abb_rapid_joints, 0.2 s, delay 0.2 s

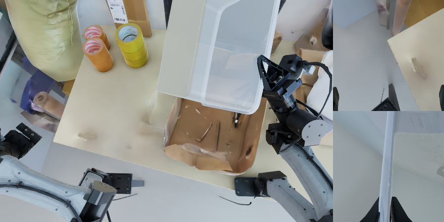R joints 8 61 33 71 -29 110, 280 -190 440, 55 56 61, 49 37 -79, 10. L joints 67 59 85 -86 7 12, 96 484 292, 31 41 -86, 80 -60 0, 98. Camera 2 -4 852, 35 8 -93, 2 -100 -7
T_ROB_R: MoveAbsJ [8.1,60.5,33.4,71.4,-28.6,109.9], vmax, fine, tool0;
T_ROB_R: g_MoveTo 9.8;
T_ROB_L: MoveAbsJ [66.8,58.8,85.0,-86.2,6.9,12.0], vmax, fine, tool0;
T_ROB_L: g_MoveTo 98.2;

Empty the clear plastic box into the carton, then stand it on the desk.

T_ROB_R: MoveAbsJ [17.8,61.9,39.0,67.7,-26.4,94.9], vmax, fine, tool0;
T_ROB_R: g_MoveTo 0.0;
